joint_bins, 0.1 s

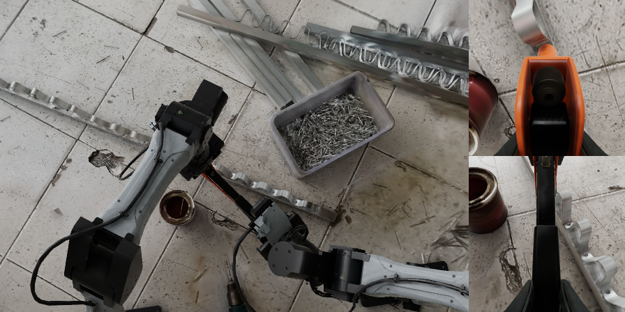R joints 71 75 32 2 26 21, 182 -16 104, 64 48 -60, 61 -79 2, 19. L joints -34 118 99 -73 3 -72, 313 84 94, -6 -3 -100, 61 -79 -1, 30. Camera 109 42 1049, 21 -3 -98, -15 -99 0

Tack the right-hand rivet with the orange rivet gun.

124 132 150 99 119 128 41 128 128 128 128 128 128 0
